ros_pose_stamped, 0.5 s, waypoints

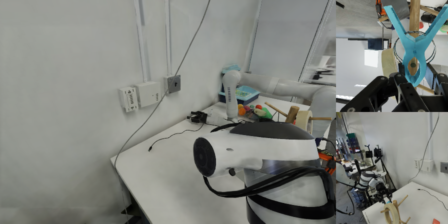R 496 -13 265, -16 -94 -30, 99 -15 -5, 34. Camera 441 470 560, 70 -55 -45, -64 -77 -5
pose: {position: {x: 0.4962, y: -0.0128, z: 0.2654}, orientation: {x: 0.604, y: 0.535, z: -0.461, w: 0.370}}
gripper: {position: 0.0339}

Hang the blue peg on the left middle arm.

pose: {position: {x: 0.4949, y: -0.0315, z: 0.2506}, orientation: {x: 0.605, y: 0.535, z: -0.461, w: 0.367}}
gripper: {position: 0.0000}
